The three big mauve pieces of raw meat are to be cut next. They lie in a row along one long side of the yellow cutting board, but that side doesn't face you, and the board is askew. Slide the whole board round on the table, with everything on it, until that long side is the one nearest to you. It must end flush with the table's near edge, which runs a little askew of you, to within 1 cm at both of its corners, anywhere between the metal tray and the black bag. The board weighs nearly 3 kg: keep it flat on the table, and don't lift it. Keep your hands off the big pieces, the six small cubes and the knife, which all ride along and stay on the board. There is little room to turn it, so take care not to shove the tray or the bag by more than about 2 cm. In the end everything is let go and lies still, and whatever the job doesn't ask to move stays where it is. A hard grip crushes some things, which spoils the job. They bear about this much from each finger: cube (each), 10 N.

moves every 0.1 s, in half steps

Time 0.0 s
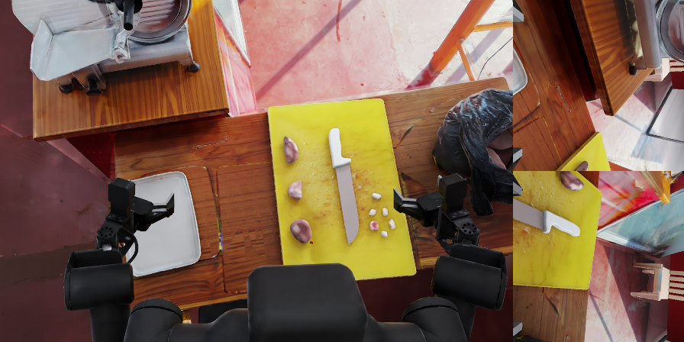C571 R596752331478556580596498527107e594747215 L439754331527556578595498469107e431745213

R500502504500498498489 L506502499498502502488
R503506508498496496489 L510506497498504502488
R506516522495490488480 L530512495493510507480
R511524533492486483486 L547524490487514511486
R512526541490482479480 L559520488487518515480
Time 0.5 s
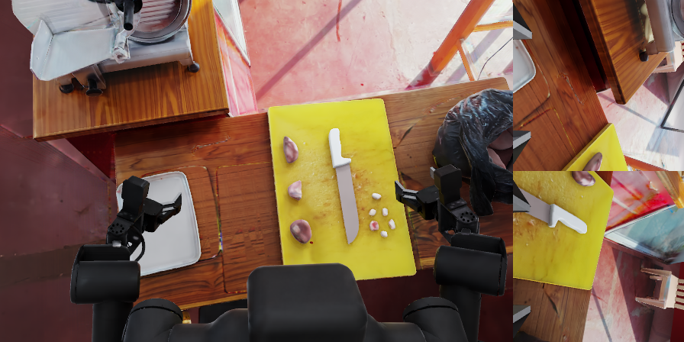C571 R598756336478561576593491535084e602744219 L445758329529563572593501462083e426744216

R512524545490480477486 L563522486485520515486
R512522547490480475480 L565518488485522515480
R512520547490480475486 L563516490485522515487e460494572
R512518547490480477480 L563514490485520515481
R514518547490480477486 L561514490485520515486
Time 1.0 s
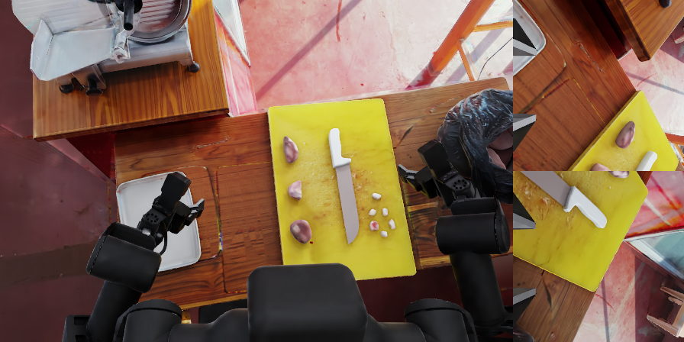C571 R601761348479573565582476553055e619736234 L462764325531576557584506446055e417742231

R514520545490480475481 L563514490485520515480
R514520545490482475487 L557516491482520520486e422430636
R512520547490480477480 L567518486478524522480e444432652
R514520547490480477486 L569520482476524524486e469440660
R518524546490482475480 L567524482476526526481e494448655
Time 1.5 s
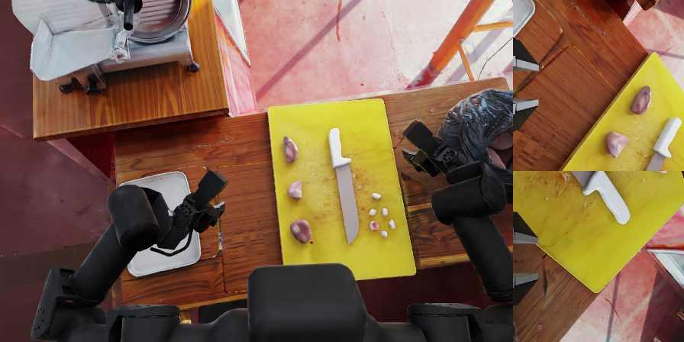C571 R604767359485582555564466568027e629725250 L477768322530586542573507432026e408733254

R514524547490482475486 L565528484476526526486e516452645
R514526547490482477484 L559530490480524524483e529462620
R514528545490480477489 L556532493486520519489
R516534543490482477487 L557534491485518515488
R516536543492484479493 L557536487485518513493e547476574
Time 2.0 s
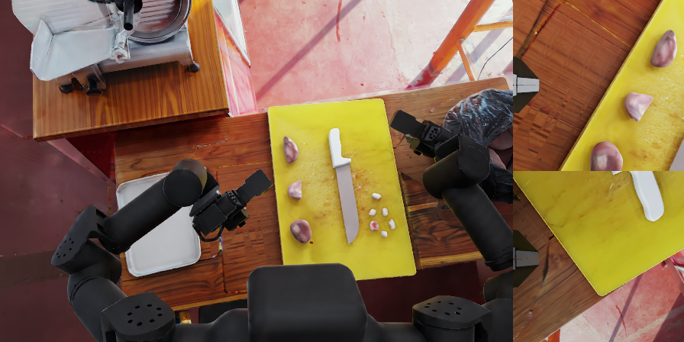C571 R608775371495589545544461581001e628720265 L492776318520595522558506419000e417726280

R512538541492484481500 L551538489487518513500e546474568
R512540539490484481500 L547540492487518515500
R506524524495490488500 L530524495493510509500
R504522520497492490500 L524522496495508507500
R508528523495492488500 L524528496493510509500e531478535
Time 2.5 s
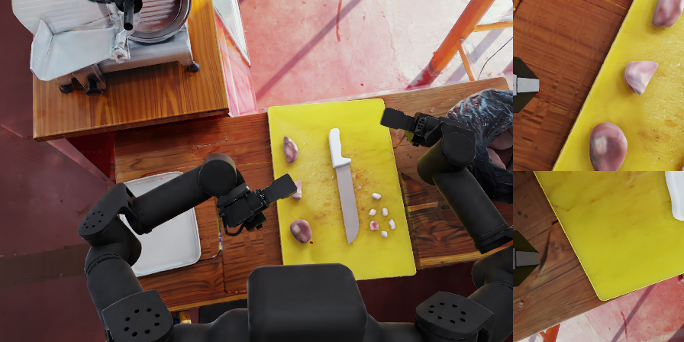C571 R610783378503592540529461588000e623719273 L502784316513598511548503412000e428724291

R504530520493492489500 L531528491491510507500e532472539
R503514514497496494500 L512514503499506506500
R503514510498496496500 L510514499498504504500
R503516512497496494500 L512516497496504504500
R501516510497496494500 L514516495496504504500e516474525
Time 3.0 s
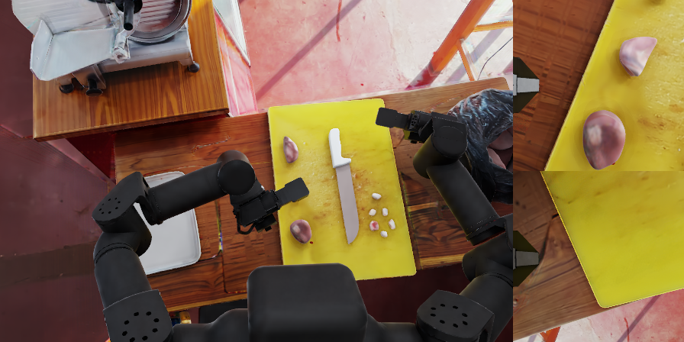C571 R611788381507593537522462590000e619720278 L506789315510599506544501410000e434721297

R501512508498496496500 L512512497496504502500e509466527
R503510508 L504508504500504504500
R501510506500498496500 L506508501500502504500
R501510506 L506510499498502502500
R501510506498496496500 L506510497498504502500e508470519
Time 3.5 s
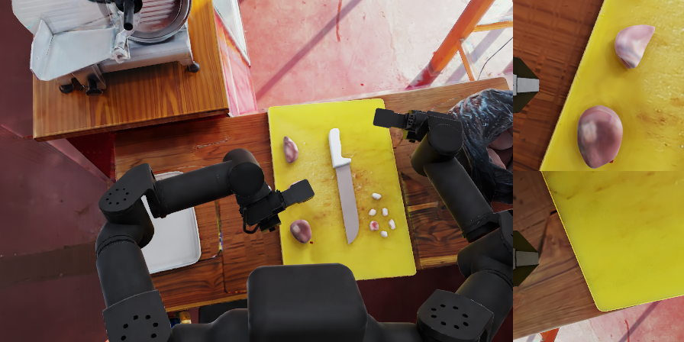C571 R612791383508593536520463591000e618720280 L508791315508600505542501409000e436717300

R503508506 L506508497e508462523
R500504504 L500502504
hold
hold
hold
R498510500 L500510500
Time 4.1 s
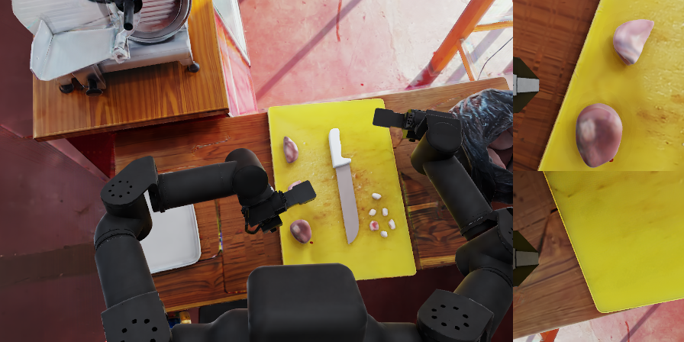C571 R612792384509593536518463591000e616720281 L509793315507600504540501409000e437713303

R498520500 L500520500
R498544498 L500544496
R500564496 L502562496e512510499
R499562492 L501558490e514506501
R499552494 L498548496
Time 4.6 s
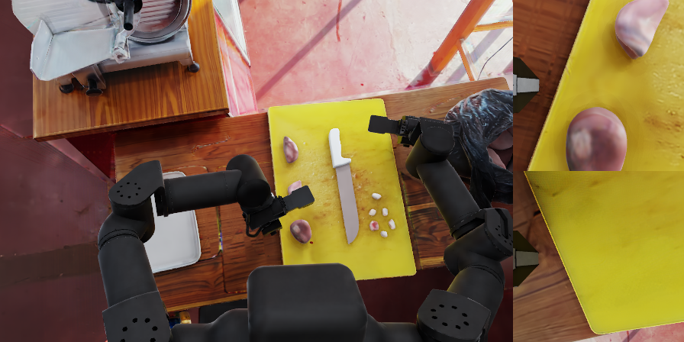C571 R612803384509593536518463591000e612723283 L509804315508600505540501409000e439715302

R492530497 L507526491
R486512495 L514510483
R472502501500496500500 L526502474498498500500
R458502504500492500500 L531500461498496500500
R451504513500488500500 L533498449498490500500
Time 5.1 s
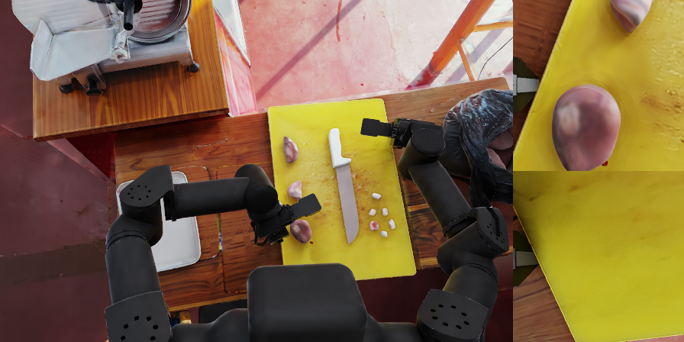C571 R608805384509593536515463592000e609724284 L513806309506600505543502410000e443719301

R448502519500482498500 L531498441498486500500
R432502520500478498500 L542496432496488496500
R423502519498476500500 L548494429495488494500
R427504515498476500500 L548494435497486494500
R433506512498476500500 L545496440498486496500
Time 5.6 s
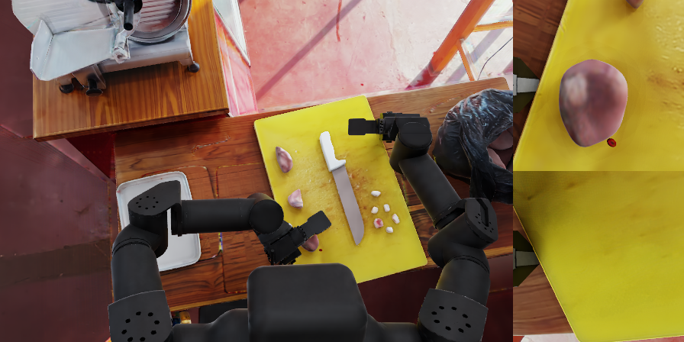C571 R598805389508592538499462593000e604723289 L520806295504600505555502416000e445726296

R435506512498476498500 L545496444498486496500
R435504512498478498500 L547496445498486496500
R431504510498478500500 L549496445498486496500
R432504508498476498500 L551494447498486496500
R434504504498476498500 L550494451500488496500
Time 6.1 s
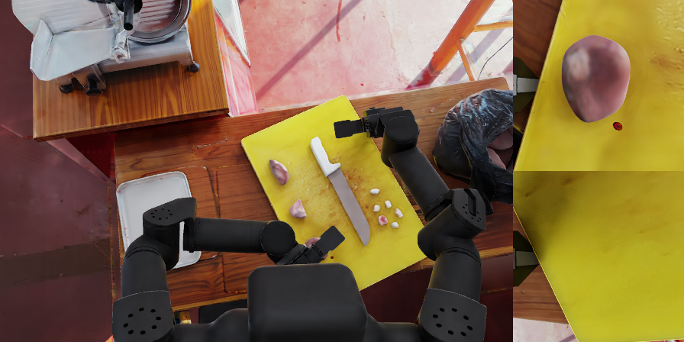C571 R587805393505592538481463591000e598722293 L530806282504600505565501424000e450733291

R436504502498478500500 L548496455500488496500
R444506499498482500500 L541496466500490496500e528506497
R452506498498486500500 L534496475500492496500e525496506
R464504497498490500500 L523494488
R469504495498492502500 L518494494500498498500
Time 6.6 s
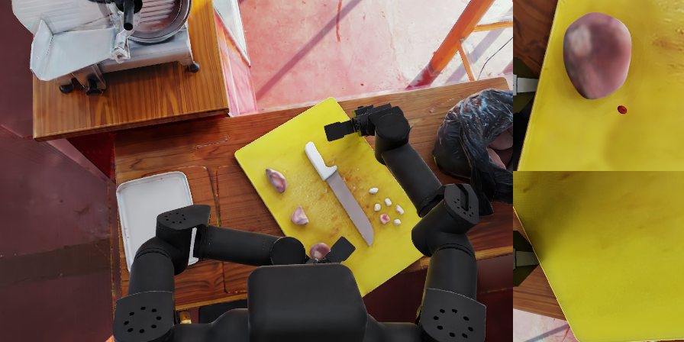C571 R580805394503592539472464589000e595721295 L537806275505600505570500429000e455735289

R486504499498494502500 L504496496
R498504504 L495498494
R513486509 L485482493e484482518
R527466512 L475470490e478474524
R530444501500504500500 L477452508502504502500
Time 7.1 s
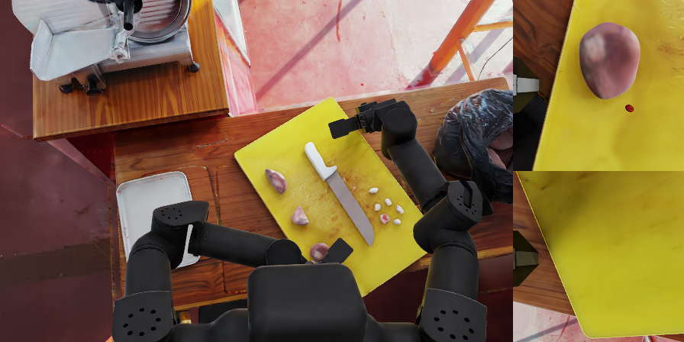C571 R583801395502593537470465589000e597719295 L534801273505600505571499429000e452732293

R521434486498504502500 L482442520500506502500
R517452466496504504500 L482450544502512500500
R526468453496508502500 L475466559502514500500e485432552
R529490443494510503500 L470484567502516502500e485426550
R529500441494510503500 L464496572504518504500
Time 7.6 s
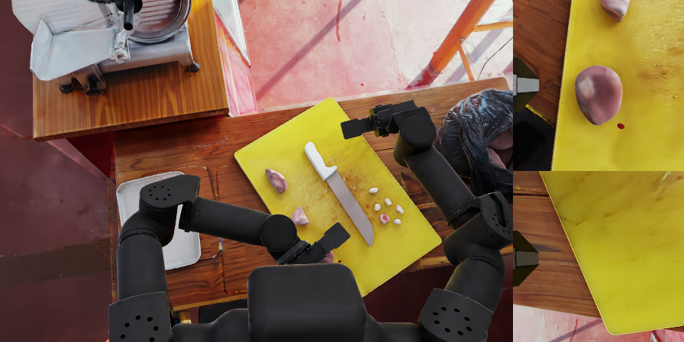C571 R588791387502594534476467591000e611719287 L529793283506600504562499422000e449720301

R530506437492510503500 L462504568502516504500
R530506437492510503500 L464504570502516502500
R530506439494510503500 L466502569502518502500
R530506439494510503500 L466500571502516502500
R532506437492510503514 L468500569500516502514
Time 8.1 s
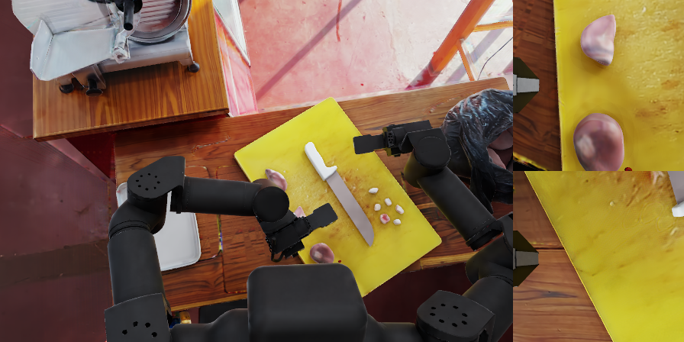C571 R597793370503596528486473595001e622719275 L520794300505600503546500411001e446710306

R532504439492510503510 L466502569502516504510
R530504439492510501518 L468500569502516502518
R530504437492510501512 L468500567500516502512
R530506437492508503519 L468500569502516502519
R532506437494510503514 L470498567502516502514
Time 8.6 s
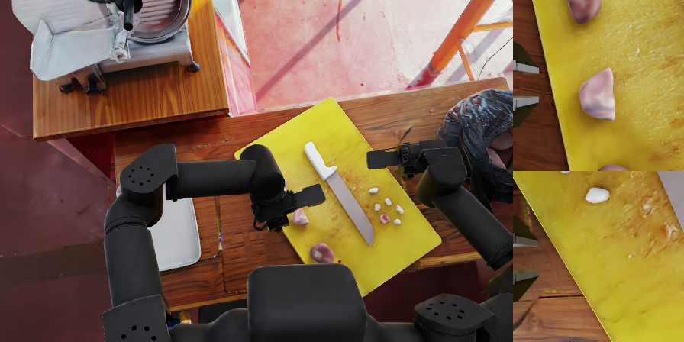C571 R604794354503598521495479598027e630717265 L512795317504600503530501405027e445704308

R532504439494510503520 L470498565500516502520
R530504437492510503514 L468500567502516502514
R530504439492510501520 L464502566502518504520
R530504437492510501514 L464502564500518504514
R530504437494510501521 L466502565502518504520
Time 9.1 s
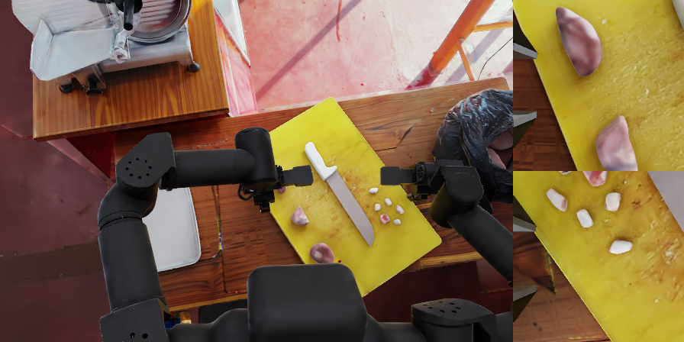C571 R612795338503599514505485599056e637711255 L505795334503600502513501401055e444696311

R530504439494510501515 L466502565502518504514
R528504437492508503520 L466502563500518504520
R530502437492510503514 L464502566502516504514
R532502437492510501520 L464504566502516502520e496492500
R530504437492508501514 L466504565500518502514e496500498
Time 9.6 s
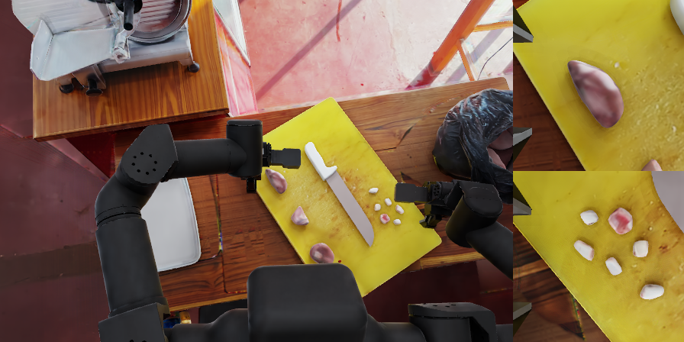C571 R619796323501600508514492599085e642702248 L497796350502600502496502400084e445690312

R530504437492510501514 L466506563500516502514
R530502439494510499508 L467506559502516504508
R520500460496504498505 L479502538502510504505
R515502466496504500500 L483502532500506502500
R513502467496506502500 L485502534500510500500
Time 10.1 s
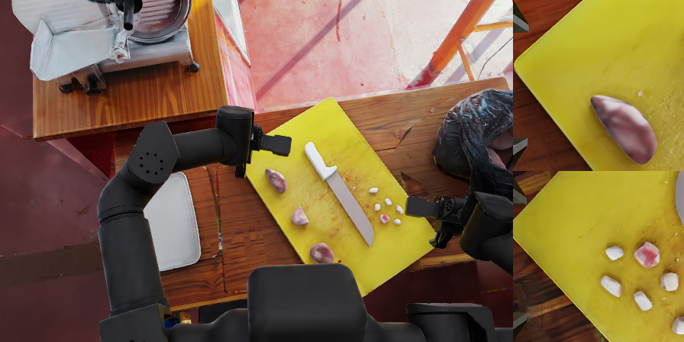C571 R624797311500600504521496598096e645691245 L492796362501600502484503401095e446690312

R517500466496504500500 L481502534500508502500e498518496
R512500475 L486504523500506502500e498520496
R510500479496502498500 L494504517500504498500
R508500481 L492502517
R506500483 L489502515500502500500
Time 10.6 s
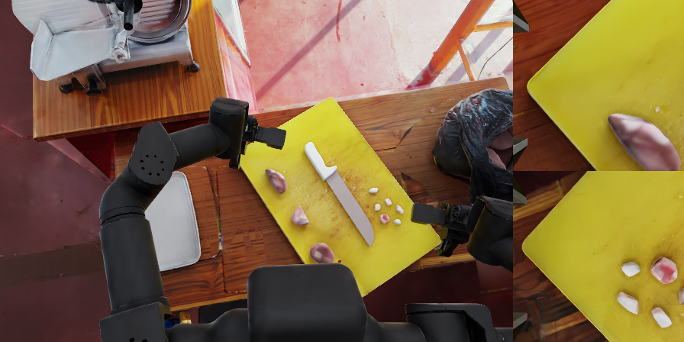C571 R627797306501600502523498597096e646685244 L489797368501600503479503402095e446693312

R504500484498502500500 L493504509498504502500
R505502486 L495504509
R505502487 L495504509500504500500
R505502486498502500500 L493504509e494514497
R505500486 L493504509e496516496
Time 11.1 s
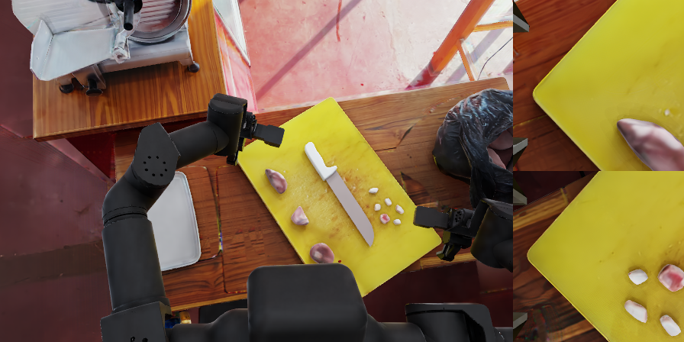C571 R628797303500600501525499597096e646683245 L488797371500600503475502403095e447694312

R503500492 L498502504
R502500496
hold
hold
R502510496 L499512494
R504520496498498500500 L499522490
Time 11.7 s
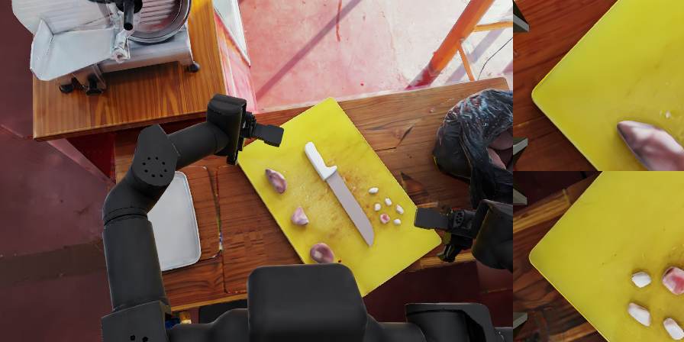C571 R629798302501600501524499597096e646684244 L488798371500600502476502403095e447696311

R502544496 L497544486
R504562496 L497560488500498500500
R496560496 L501560488
R492550499 L505550491e517548486
R482528504 L512526495500500500495e511532491
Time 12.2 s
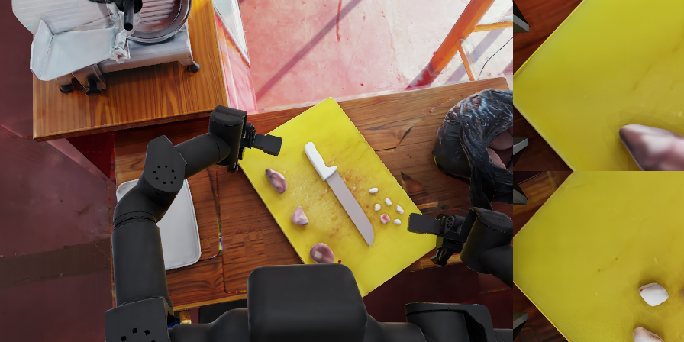C571 R628811302500600500524500597096e644697242 L487810369500600502476502403095e450704309

R476508506 L523508490498498496495
R477500510 L524496494500500498493
R479500510500498502500 L517498492
R489498513500496502500 L508500483500496500500
R500496520500494500500 L498502474500494500500
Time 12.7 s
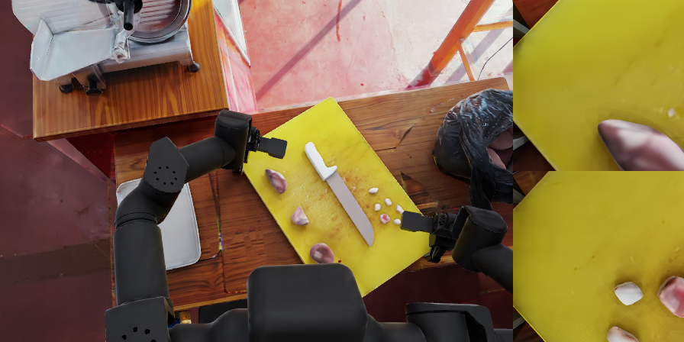C571 R624811304500600499522501598096e643701243 L490810367500600503479503402088e449705309

R506498524500490500500 L488502455496490498500
R505498530502486500500 L482502441494488497500e445504489
R506496538504484500500 L482502431494486497495e438508484
R504496542504482502500 L483504423494482499494
R502496548504482502500 L486502419494484499493
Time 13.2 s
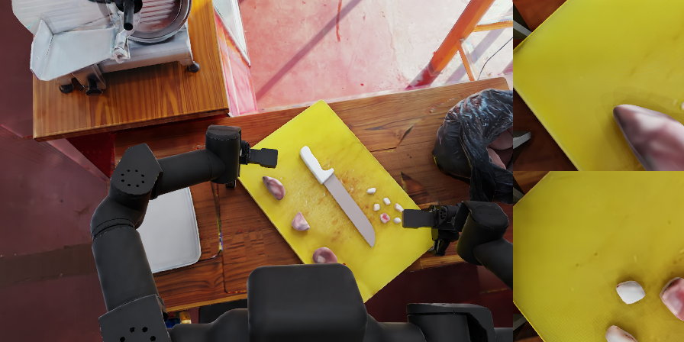C571 R627812309500600497507503600098e642704244 L483810354499600503493503400086e437705306

R500496548504482500500 L488502417494484497495
R494496549506482501500 L490502415494484497494
R491494549506482501500 L494502416496484496495
R489494551504482502500 L496502416496484496494
R485494552504482502500 L498502412494484497495
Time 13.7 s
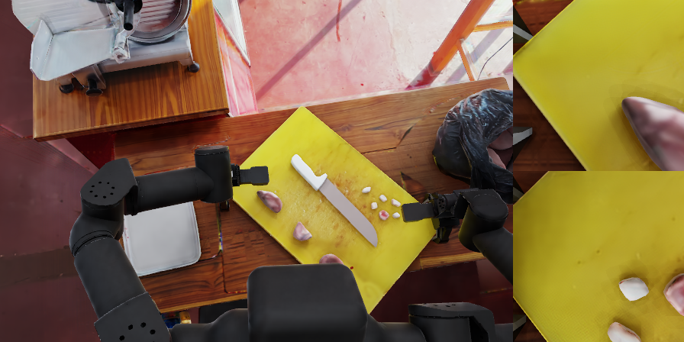C571 R628812318502600498490502599099e639709248 L476809337498600503511503401080e425708299

R483496554504480502500 L502500413494484497494
R479496554504480504500 L504500413493482495495e470542457
R477494556504480504500 L508500413495482494494e471548452
R475494557504480502500 L510500413495482494495
R471496557504480502500 L512498415493482495493
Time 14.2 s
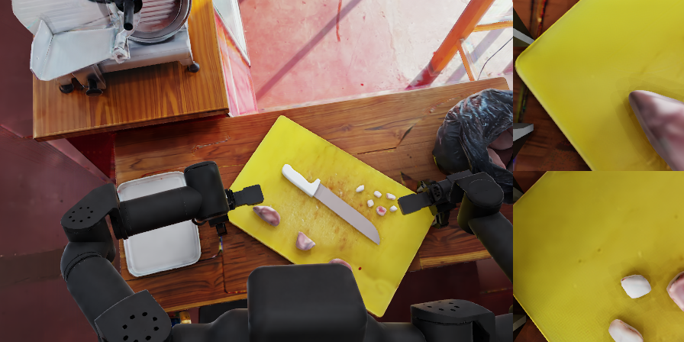C571 R626812328505600498472503596099e635714255 L473809319497600502529503404074e417718289

R467496557504480502500 L514498416495482494495
R463494558506478501500 L518498416495482494494
R461494558506478501500 L520498414493480493495e489524463
R457496556504478502500 L521496420495480492493
R451496559504478502500 L521496426497478494495
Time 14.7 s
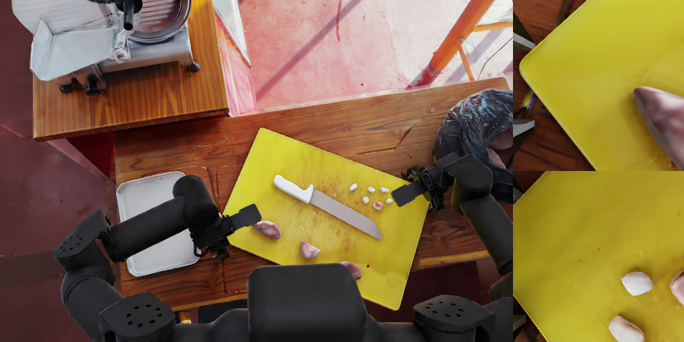C571 R623812340509600501455503589099e629718264 L473808302497600503546504411067e414727276

R449494559506476501500 L524498417493478495494
R447496559506476501500 L526500417493478495495e480498476
R443496560506476501500 L529498421495478494493e474486484
R437496560508474501500 L528496417496482496494
R435496558508474499500 L533496421496480496493
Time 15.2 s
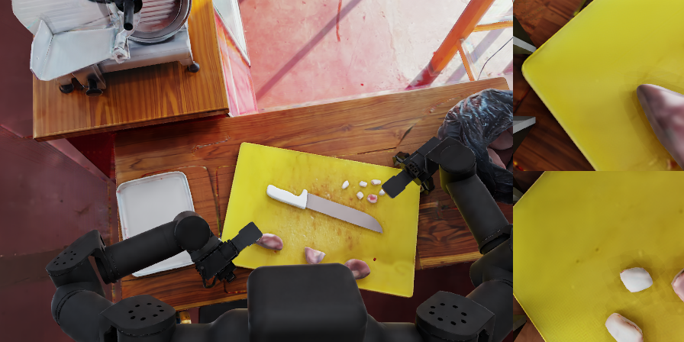C571 R616811352514599507438503578099e622720275 L476807285497600502564504424062e410729268

R435498554508476501500 L537496424495482494494
R445498537504484504500 L529496445495490494495
R449498531504486504500 L528494455495492494494
R448500529504484504500 L529492461498488496495
R448500529504484504500 L530494457495490494500e499502492
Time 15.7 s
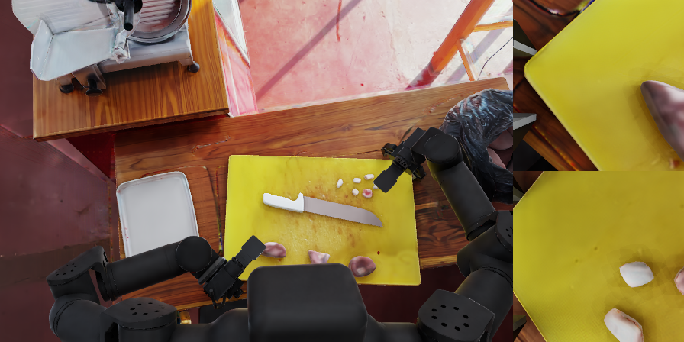C571 R610811361516598512429503570099e617720281 L480807274498600502573503432057e409731262

R454500520502488504500 L525496468495494494500e498498502
R455500518503490506500 L520494476498496496495
R457500516503490506500 L520494480498496496505
R459502516503492506500 L520494480498496496500
R461502514503492506500 L520494482
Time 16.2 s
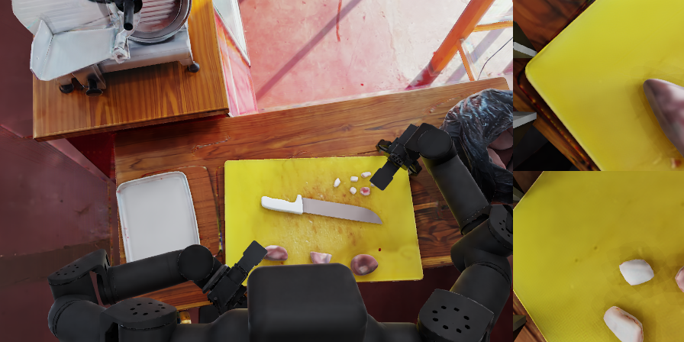C571 R608811364516598514425503566099e614719284 L482807270498600501577502436054e408731261

R461502514502492504500 L522496482498498496500
R461502512502492504500 L522496482498496496500
R461500512503492506500 L522494482497496494500e501498510
R463500509503492506500 L521494484497498494500e499494514
R466502505501494506500 L515494491
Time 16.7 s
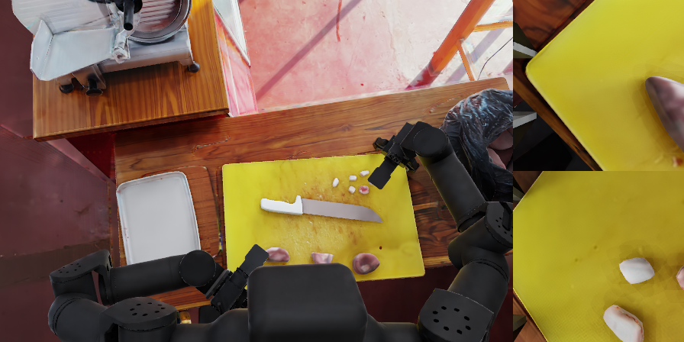C571 R606811366517597516423502564099e613719285 L484807267498600500579502438054e408731261

R468502503501496506500 L514496495
R470502503501496506500 L514496497
R470502503501496506500 L512496497
R470502503501496506500 L512496497
R470502503501496506500 L512496497
R470502503501496506500 L514496497
R470502503501496506500 L512496497
R470502503501496506500 L512496497
R470502503501496506500 L514496497
R470502503501496506500 L514496497
R470502503501496506500 L512496497
R470502503501496506500 L512496497
R468502503501496506500 L514496495
R466502505501496506500 L516496495
R463502511502492504500 L519494488500496496500
R457502516502490504500 L525494484500494496500
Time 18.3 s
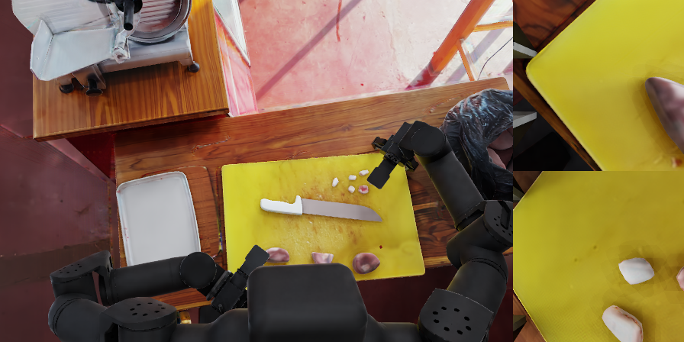C571 R605811367517597517422503562100e612719286 L485807266498600501580502440054e408731261

R455502516503490506500 L526496481500494496500
R457500516503490506500 L527496483500496496500e509504509
R459500514503490506500 L527494483498496496500e507502515
R461502510503492506500 L523494488
R463502509502492504500 L521494490499498494500
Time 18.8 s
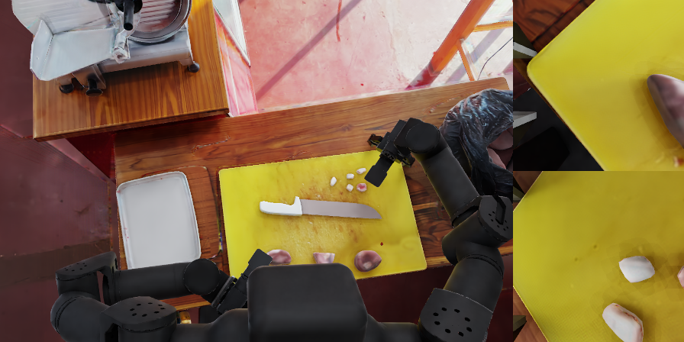C571 R603810370517597520419502559100e610719288 L487807264497600500582502443054e409732262

R463502509502492504500 L523494490
R461502510501492506500 L523494490500496496500
R463504508501494506500 L521494492
R464504505501494506500 L518496494e505498514
R466504501501496506500 L516496497e503496516
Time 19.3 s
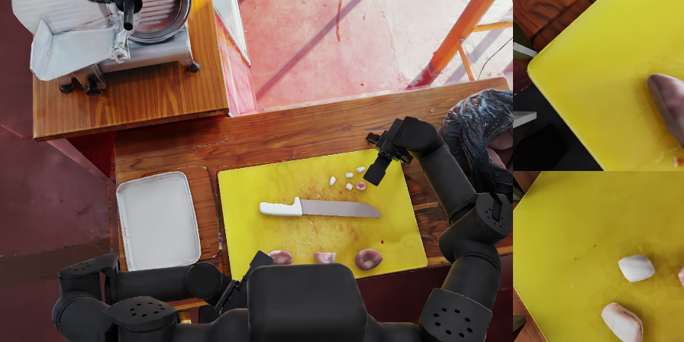C571 R602810372517596521418503557100e608718290 L489807262498600500584502446054e410733262

R468502501501496506500 L514494497
R468504499501496506500 L514494499
R468504499501496506500 L514494499
R468504499499496506500 L514496499
R468504499499496506500 L514496499
